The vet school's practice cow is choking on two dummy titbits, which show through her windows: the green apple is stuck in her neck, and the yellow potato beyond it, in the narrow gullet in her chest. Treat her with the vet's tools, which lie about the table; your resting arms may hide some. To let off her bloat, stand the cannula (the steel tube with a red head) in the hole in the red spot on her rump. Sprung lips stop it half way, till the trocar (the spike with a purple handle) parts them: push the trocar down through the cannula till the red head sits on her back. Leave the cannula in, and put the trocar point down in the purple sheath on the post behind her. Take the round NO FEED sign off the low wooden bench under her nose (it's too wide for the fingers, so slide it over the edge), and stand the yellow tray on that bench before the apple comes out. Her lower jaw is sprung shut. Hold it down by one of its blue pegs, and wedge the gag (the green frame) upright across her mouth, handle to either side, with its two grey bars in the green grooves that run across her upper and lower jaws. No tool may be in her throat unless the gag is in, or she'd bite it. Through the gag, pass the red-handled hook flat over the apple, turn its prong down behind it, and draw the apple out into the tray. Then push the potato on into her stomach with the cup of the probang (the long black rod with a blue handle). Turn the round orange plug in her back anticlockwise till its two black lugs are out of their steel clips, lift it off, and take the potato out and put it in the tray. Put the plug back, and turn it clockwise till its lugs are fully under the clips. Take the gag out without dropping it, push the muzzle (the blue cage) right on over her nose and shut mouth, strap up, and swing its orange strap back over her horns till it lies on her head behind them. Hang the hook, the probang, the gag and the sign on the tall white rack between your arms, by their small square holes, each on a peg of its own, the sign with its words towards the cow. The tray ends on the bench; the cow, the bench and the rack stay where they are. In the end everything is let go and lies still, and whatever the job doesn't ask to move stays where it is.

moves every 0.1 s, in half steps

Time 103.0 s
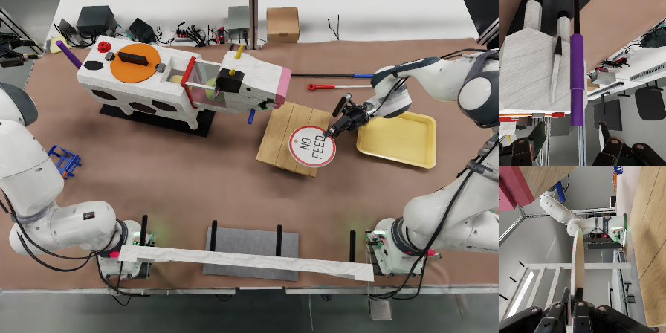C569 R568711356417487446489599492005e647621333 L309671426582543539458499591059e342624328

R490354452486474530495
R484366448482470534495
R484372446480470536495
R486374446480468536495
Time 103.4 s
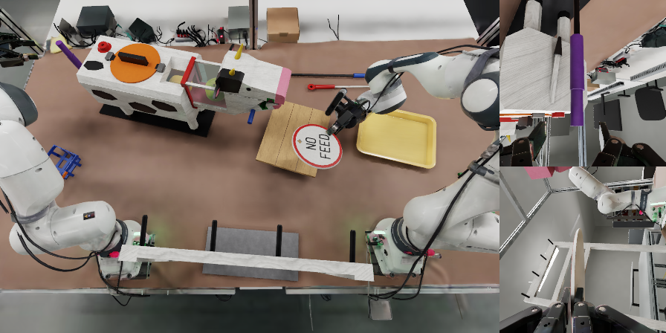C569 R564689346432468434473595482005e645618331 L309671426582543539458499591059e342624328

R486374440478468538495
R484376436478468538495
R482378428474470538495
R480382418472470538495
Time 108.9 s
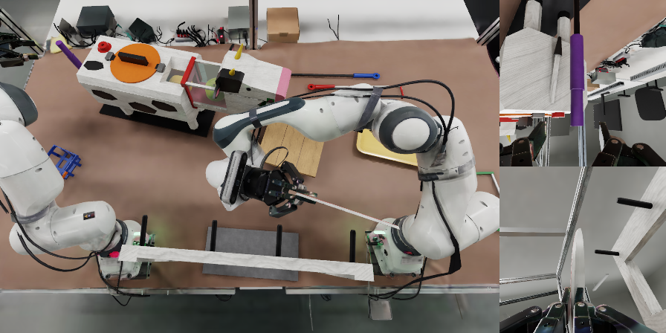C569 R531620276566435462471524407005e589637326 L309671426582543539458499591059e342624328

R504502476
R504504474
R504504472
R504504474
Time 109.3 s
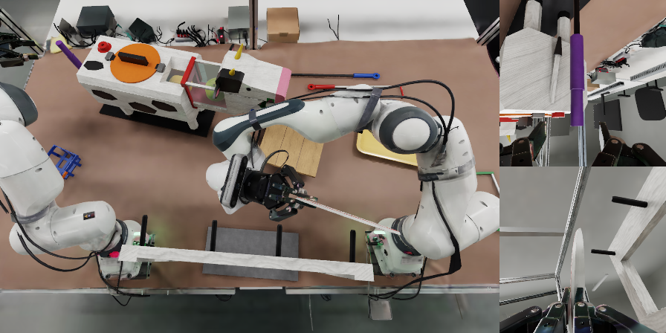C569 R531621274566435462471524407005e589637326 L309671426582543539458499591059e342624328

R502504478
R502502482
R502502486
R504502488
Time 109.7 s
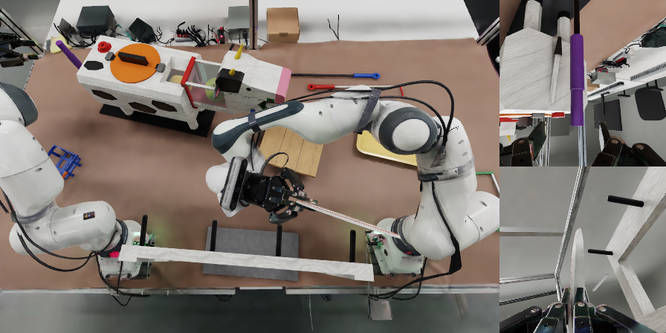C569 R531621273566435462471524407005e589637326 L309671426582543539458499591059e342624328

R504502490
R504500490
R502500490
R502500492
R502500492
R502500492
R502500492
R502500492
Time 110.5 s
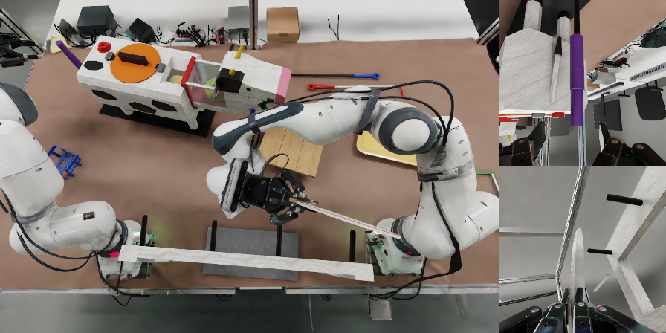C569 R532621272566434463472524407005e589637325 L309671426582543539458499591059e342624328

R502500492
R500498494
hold
hold
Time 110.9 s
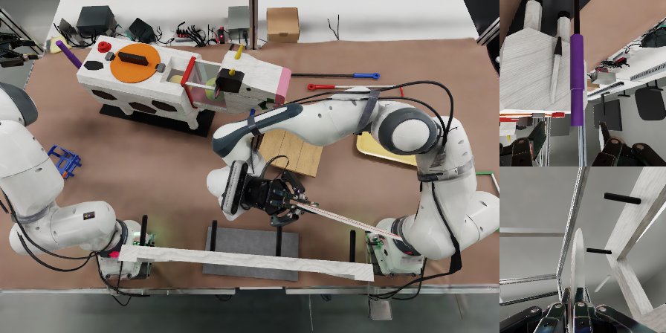C569 R532621271566434464472524407005e588637325 L309671426582543539458499591059e342624328

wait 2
R496498496
R494500494502500498496
R494498494
R494496494
R496496496
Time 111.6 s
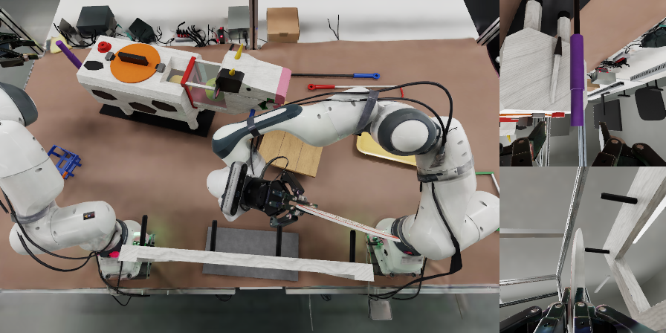C569 R531622271565434464473524407005e588637325 L309671426582543539458499591059e342624328

R496494498
R496494498
R496494498
R496494498
R496494500
R496494500
R496494500
R496496500
R496496500
R496496502
R496496502
R496496502
R496496502
R496496502
R496496502
R496496502
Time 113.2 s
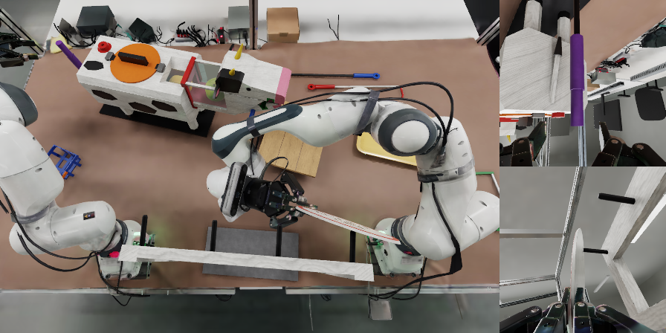C569 R531622270565434463472525407005e588636325 L309671426582543539458499591059e342624328

R496496502
R498496502
hold
R500500500
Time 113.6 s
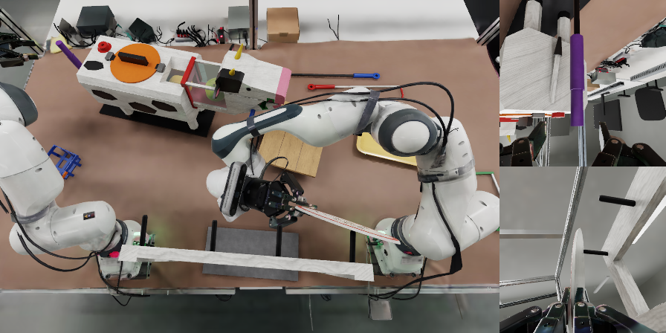C569 R531621270565434463472525407005e588636324 L309671426582543539458499591059e342624328

R498502496
R498502494
R498504490
R498504486
R498506484
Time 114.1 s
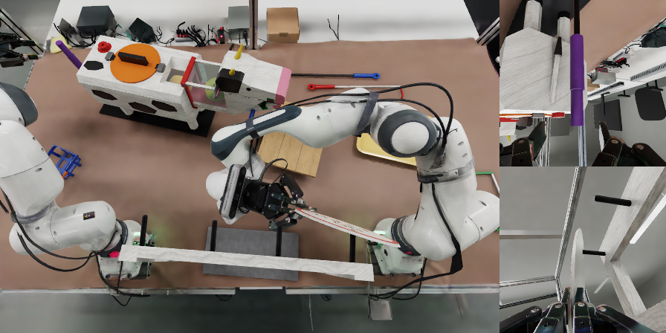C569 R531621269565434463473525407005e587636324 L309671426582543539458499591059e342624328

R500506486
R500508486
R500508484
R500508482
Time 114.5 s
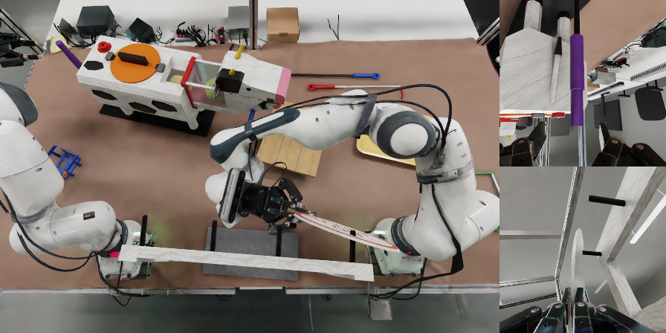C569 R530622267565433464473525407005e587636323 L309671426582543539458499591059e342624328

R500510480
R502510478
R502510478
R502510482
